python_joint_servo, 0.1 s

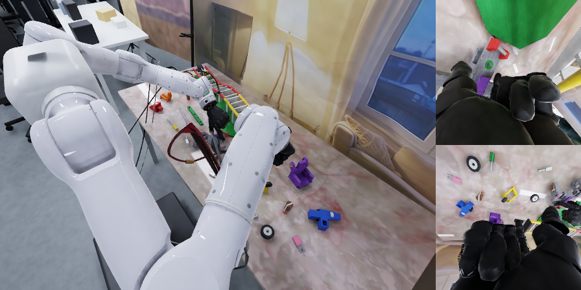R joints -89 -16 88 -120 -13 25 52, 396 -292 258, -17 60 -78, -79 39 47, 48, tips -26 -123 182, -22 -182 187, -18 -134 104, -4 -136 98, 14 -135 95. L joints 37 -64 -11 -58 100 -38 38, 465 16 52, -24 -6 -97, 24 -97 0, 53, tips -7 121 200, -1 187 188, 1 131 108, 14 131 99, 30 132 94. Camera 39 -550 773, 39 54 -75, 81 -59 0
right.servo_j([-1.550, -0.271, 1.545, -2.097, -0.232, 0.444, 0.916])
right.gripper.move(0.048)
right.move_thumb(-0.026, -0.123, 0.182)
right.move_index(-0.022, -0.182, 0.187)
right.move_middle(-0.018, -0.134, 0.104)
right.move_ring(-0.004, -0.136, 0.098)
right.move_little(0.014, -0.135, 0.095)
left.servo_j([0.642, -1.124, -0.198, -1.015, 1.748, -0.658, 0.671])
left.gripper.move(0.053)
left.move_thumb(-0.007, 0.121, 0.200)
left.move_index(-0.001, 0.187, 0.188)
left.move_middle(0.001, 0.131, 0.108)
left.move_ring(0.014, 0.131, 0.099)
left.move_little(0.030, 0.132, 0.094)

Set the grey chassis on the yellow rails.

right.gripper.move(0.047)
right.move_index(-0.022, -0.183, 0.187)
left.servo_j([0.652, -1.130, -0.192, -1.004, 1.754, -0.644, 0.676])
left.gripper.move(0.050)
left.move_index(-0.001, 0.186, 0.188)
